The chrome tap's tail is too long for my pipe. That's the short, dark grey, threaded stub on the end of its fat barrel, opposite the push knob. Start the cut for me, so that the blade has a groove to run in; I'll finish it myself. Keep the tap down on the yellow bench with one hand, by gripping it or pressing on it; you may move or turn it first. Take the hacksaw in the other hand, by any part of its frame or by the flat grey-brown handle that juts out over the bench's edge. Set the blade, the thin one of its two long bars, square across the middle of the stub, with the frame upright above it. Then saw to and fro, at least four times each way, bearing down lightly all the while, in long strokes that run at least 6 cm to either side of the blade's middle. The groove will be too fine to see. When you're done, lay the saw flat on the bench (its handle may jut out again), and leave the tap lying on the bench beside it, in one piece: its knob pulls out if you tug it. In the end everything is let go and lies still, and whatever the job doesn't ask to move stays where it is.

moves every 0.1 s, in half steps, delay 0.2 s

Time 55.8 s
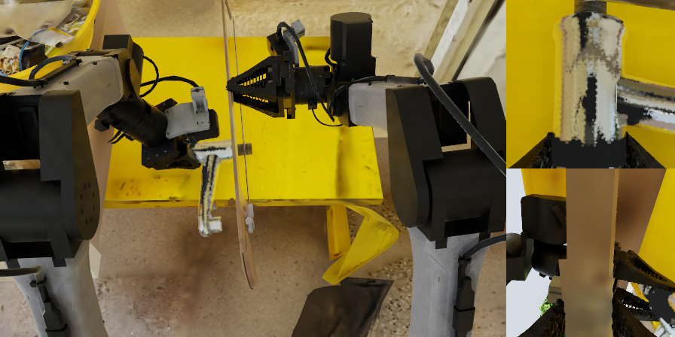C561 R496644368400508499507599515033 L479672354549587505512499401042

R496514511493496502490 L496506499
R498514512493496502490 L496506499
R497516509493496502490 L496506499
R499516504493496502490 L496506499
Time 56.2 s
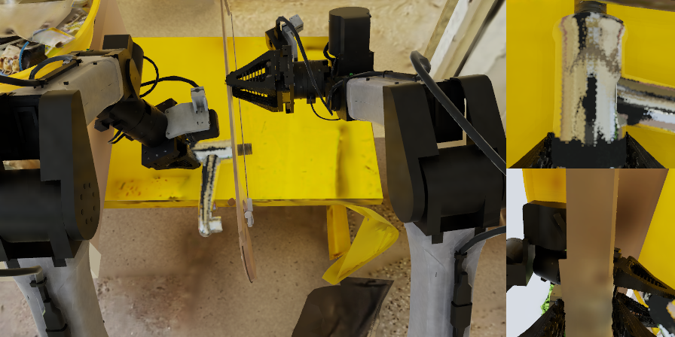C561 R496643370400507498507599515033 L479672354549587505512499401042

R498518499494496500490 L496506499
R499518497494496500490 L496506499
R499516497 L496506499
R499518496 L496506499
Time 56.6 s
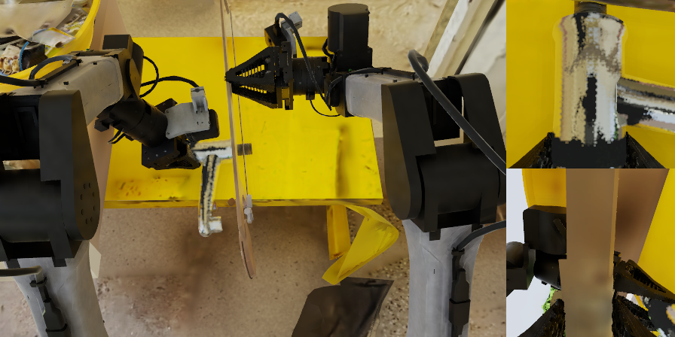C561 R495643371400507498507599514033 L479672354549587505512499401042

R499518496 L496506499
R500518494 L496506499
R500516494 L496506499
R500516494 L496506499
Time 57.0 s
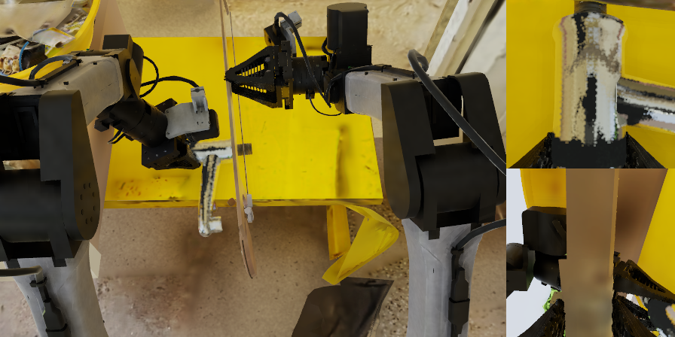C561 R495643371400507497507599513033 L479672354549587505512499401042

R500514494 L496506499
R500514494 L496506499
R499512496 L496506499
R499512496 L496506499
R501510496 L496506499
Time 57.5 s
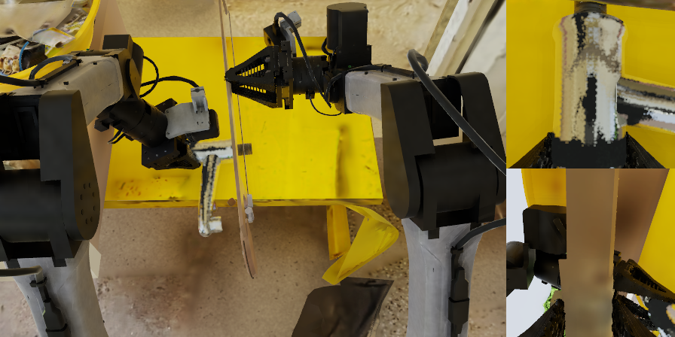C561 R495643371400507497506599514033 L479672354549587505512499401042

R503502491 L496506499
R507496485493500502490 L496506499
R511484479491500501490 L496506499
R516474472489500501490 L496506499
R519468468488500498490 L496506499
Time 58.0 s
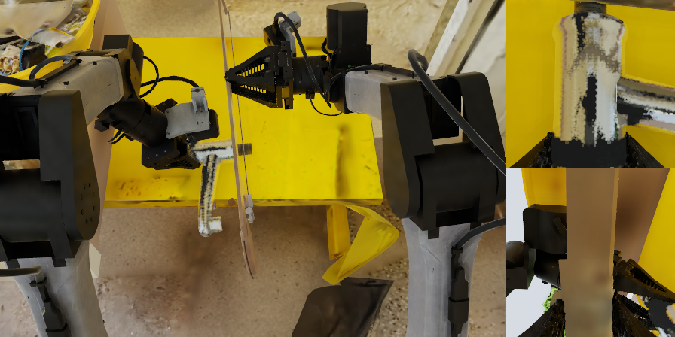C561 R495643371400507497506599514033 L479672354549587505512499401042

R522462467486500497490 L496506499
R520460471487500496490 L496506499
R518456477489500494490 L496506499
R517452480492500493490 L496506499
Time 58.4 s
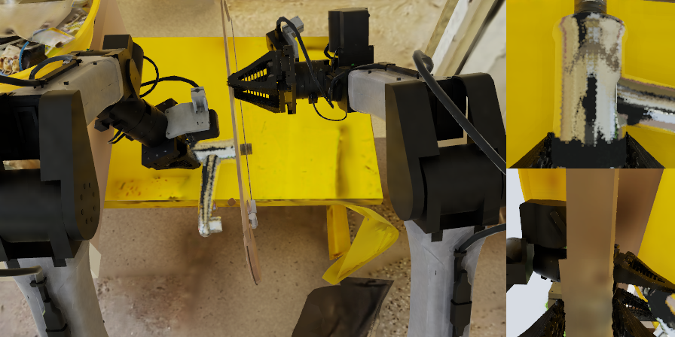C561 R497644368400509497508599510033 L479672354549587505512499401042

R517450480491500495490 L496506499
R520446479489498496490 L496506499
R518440477485496499490 L496506499
R517434474483494501490 L496506499
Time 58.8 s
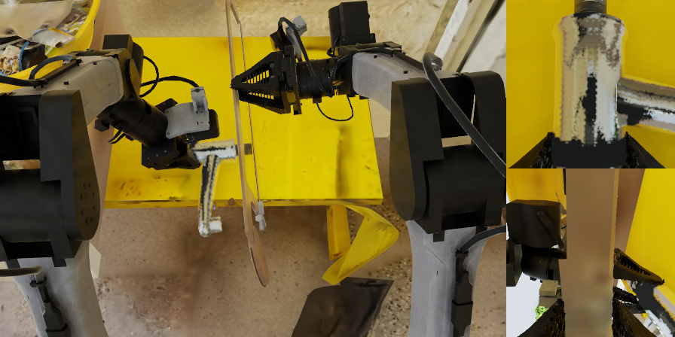C561 R499646369402519499519598511033 L479672354549587505512499401042

R516440470479496499490 L496506499
R522452465475498492490 L496504499
R525458462475500487490 L496502499
R531460464479502480490 L498488499
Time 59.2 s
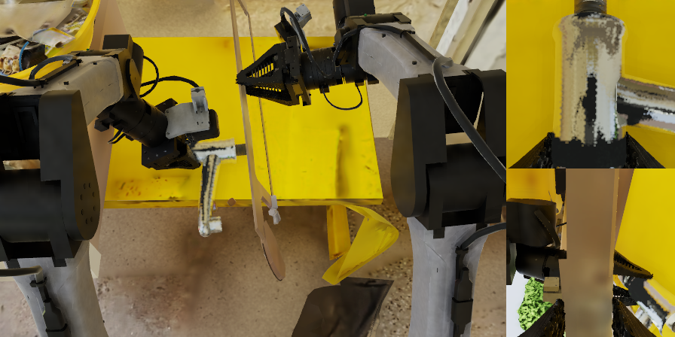C561 R501643369404529499529595514033 L479672354549587505512499401042

R534464463484502473490 L498472499
R535466463487504468490 L498448499499498502490
R534464463491506465490 L499422502
R531464464493508464490 L499410508501488498490
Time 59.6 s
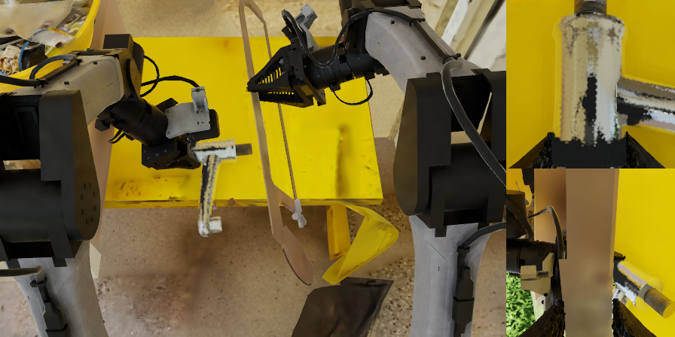C561 R507646367412548498547587513033 L479672354548588504511499401042

R529458465496510463490 L501398517504480493490
R525452464500510462490 L504398537510466489490
R521448463503512461490 L506396553515454488490
R516454459501512458490 L504396569521444488490
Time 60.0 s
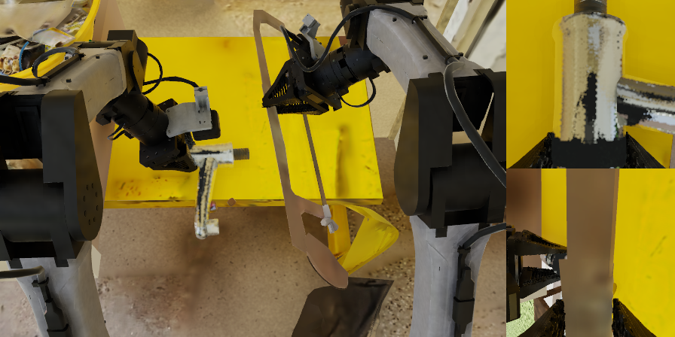C561 R513654367428569500568572513033 L478671351543590499516491402042

R511466460499512458490 L504398582527438490490
R511478466500516456490 L502400594533436490490
R517488468501518454490 L503400598535436489490
R520494473505522453490 L506410597538442487490
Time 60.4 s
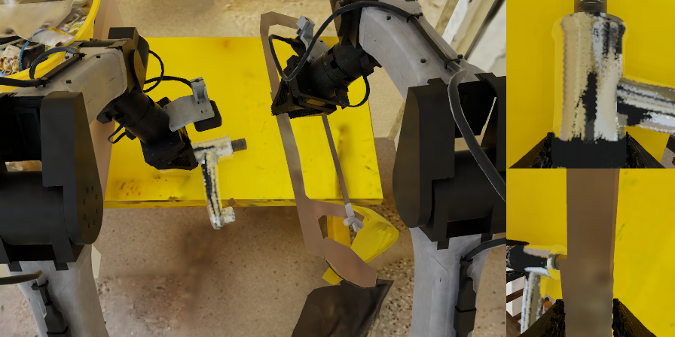C561 R516657364447585502584552517033 L477670353539592503539487409042

R522494480508522452490 L504416594538448487490
R520494490512522451490 L505432586540460488490
R520494496517522451490 L502444581538470487490
R522500497515522454490 L501458572537478489490
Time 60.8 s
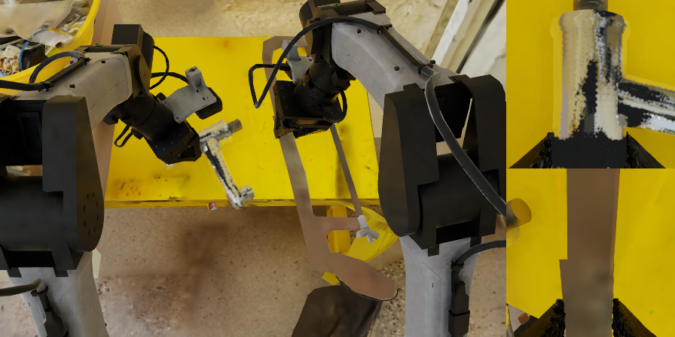C561 R518665360471596501594528517033 L478671358535593512558488420042

R525508496512524458490 L499466567535484491490
R524494498510524470490 L500466563534488492490
R525500496508524477490 L500476563532492492490
R523508495504522482490 L501484561530494491490
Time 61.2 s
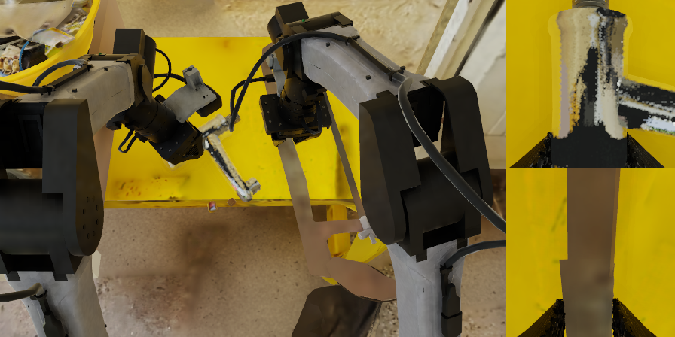C561 R517670360489599507598509517033 L478672359535592517563490423042

R522512491501520484490 L501488561530496493490
R516512489500518487490 L500492557528496492490
R513512487499518489490 L499494552525496494490
R513510487499518491490 L498496550523496493490
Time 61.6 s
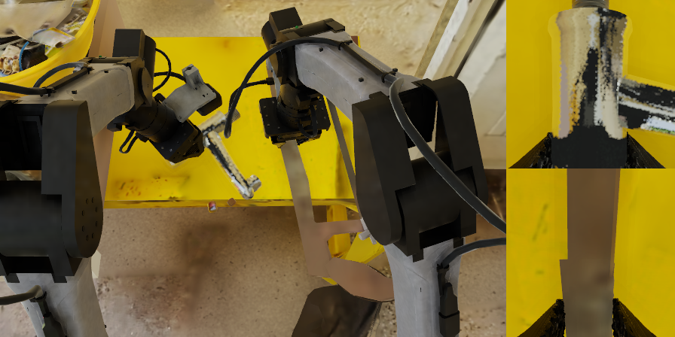C561 R519672361494599509599504516033 L478672360536591520564492423042

R513508487499518491490 L499498548522496492490
R513508487498516493490 L497498546522496492490
R513508485498516493490 L498498544520496492490
R513506485498516493490 L499498542519496494490
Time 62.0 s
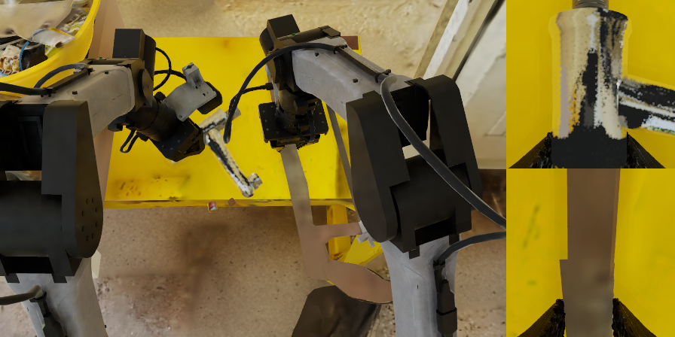C561 R519675361495600508599504515033 L478672361536591522564494423042

R513508485498516493490 L497500539517496493490
R513508485498516493490 L497500539517496493490
R513508485498516493490 L497500539517496493490
R513508485498516493490 L497498539517496493490
R513508485498516493490 L497500539517496493490
R513506485498516493490 L497498539517496493490
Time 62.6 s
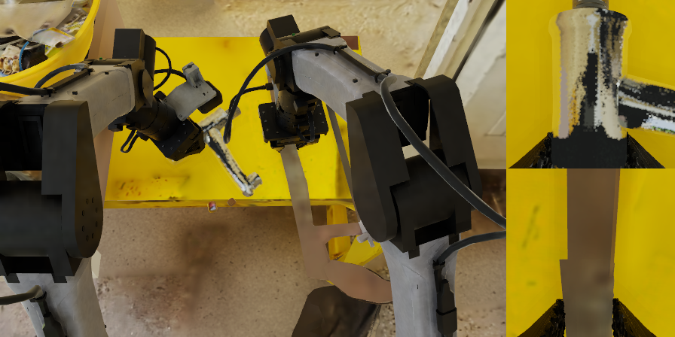C561 R519675361495600508599504515033 L478672362536591523564494423042

R513506487498514493490 L497498539517496493490
R513506485496512492490 L497498539517496493490
R513506485496512494490 L497500539517496493490
R513506485496512494490 L497498539517496493490
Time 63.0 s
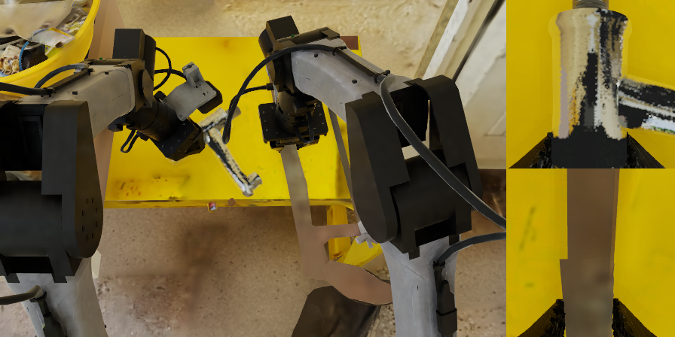C561 R519675361496599509599503513033 L478672362536591523564494423042

R511506485496510494490 L497498539517496493490
R511506485496508494490 L497500539517496493490
R511506485496508494490 L497500539517496493490
R511504485496508494490 L497498533515496494490
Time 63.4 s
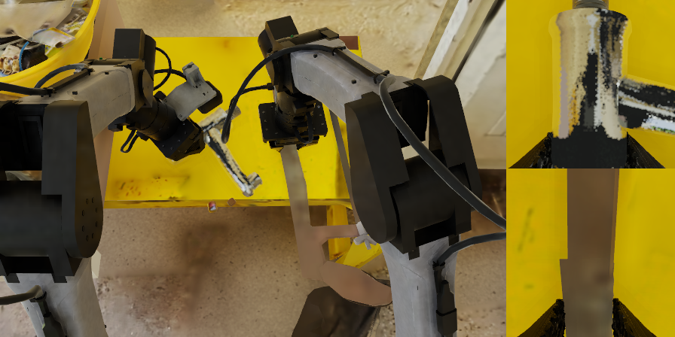C561 R519675361496599509599503511033 L478672362536591523564494423042

R511500485496508494490 L499498527512496496490
R511494485496506494490 L500496519509498497490
R511486485496506494490 L501492511505498497490
R511480485496506494490 L500486506503498499519
R511474487497506495490 L501480504502500501519
R510470489497506495524 L501466504503500499516
R510466489497506495524 L503442516508500494500
R508458488497506497520 L504416520511498491500
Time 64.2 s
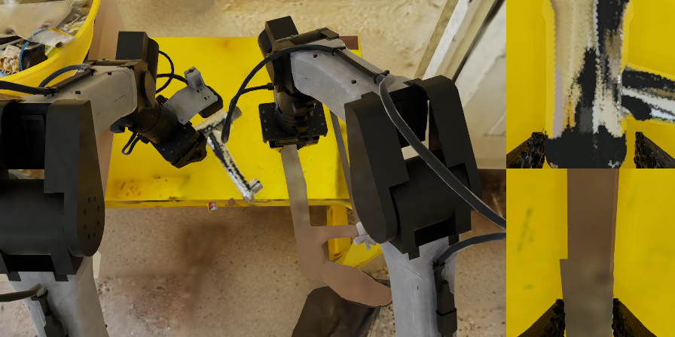C561 R519675361497600509599502511034 L478674360532593519564493423059

R504448487 L504394520513498492500
R504428482 L502364518518498491500
R503410480 L501336515525498489500
R503416480 L504344520527498488500
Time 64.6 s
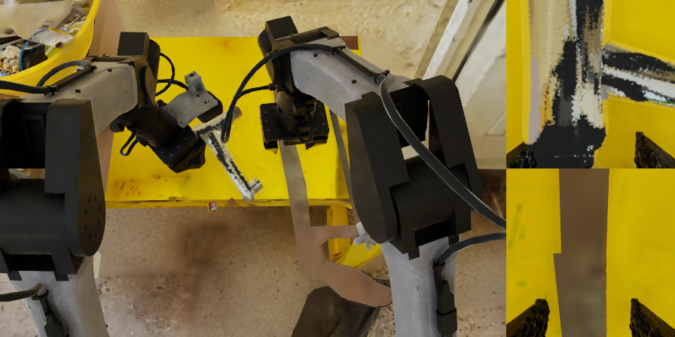C561 R520674361499600508600500510055 L477673356531594512564489424059

R504396468 L501340509530500487500
R508382452 L501344498528500486500
R510376440 L501362498528500486500
R508380439 L501376509528500486500
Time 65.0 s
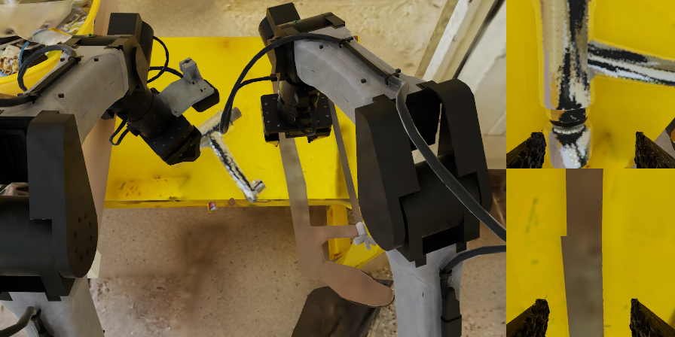C561 R521665359499600509600500509055 L476661352530595511564489424059

R508398444 L502392520530500485500
R510420446 L502404524528500484500
R508442456494504498500 L502408530530498485500
R507446460 L503406535532498486500
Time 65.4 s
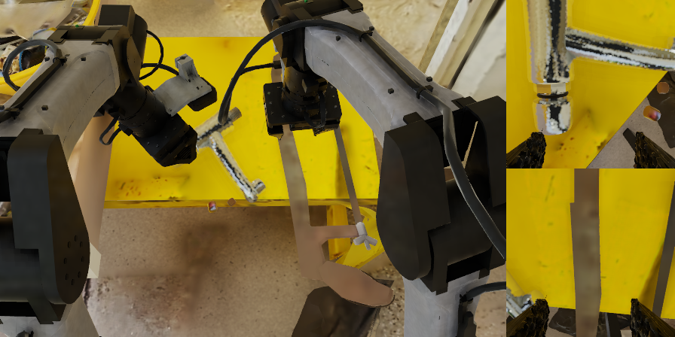C561 R521653353498599510600501510055 L476656348530595509564488424059

R506446462 L504408539534498486500
R508442465 L504408539535498484500
R507442466 L505410542535498484500
R506444468 L505410542535498484500
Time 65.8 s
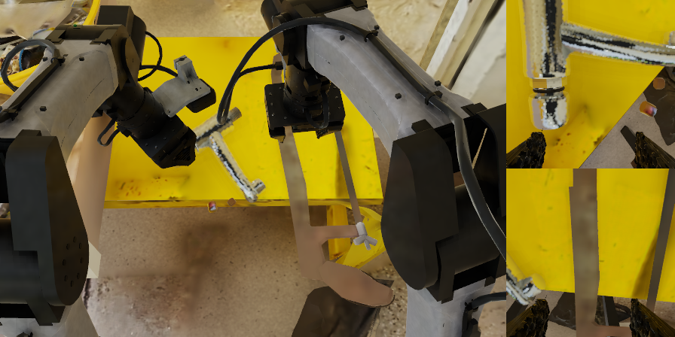C561 R522650351499600509600500509055 L476656347529595509564487424059

R506446468 L506416540532500486500
R503450472 L508436532527502490500
R503450472 L508464520517502493500
R503450473 L507492511508502496500
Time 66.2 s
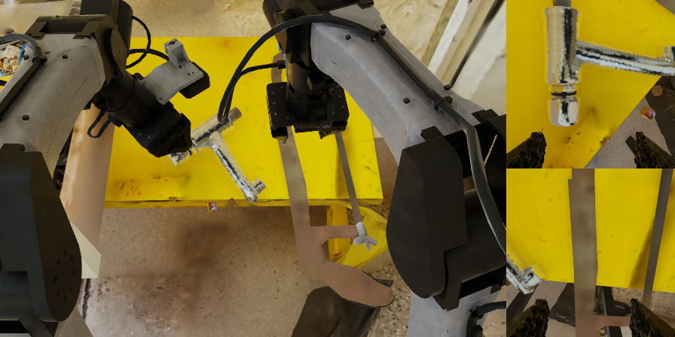C561 R522648349500600509600500509055 L476646351534592520564493424059

R504452476 L504504508
R503456478 L501506504
R504458480 L499508502
R504460480 L498508499
